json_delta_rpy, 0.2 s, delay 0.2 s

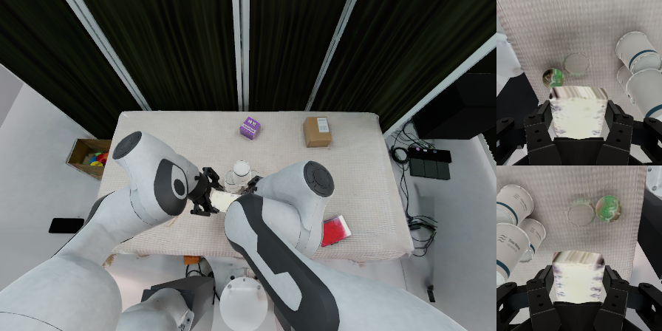R 333 30 204, 4 42 -91, -100 8 0, 55. L 340 111 203, -4 -42 -91, 100 -8 0, 56. Camera 173 9 871, 40 3 -92, 10 -100 1

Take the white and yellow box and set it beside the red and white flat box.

{"right": {"grip": 0.16}, "left": {"grip": 0.19}}
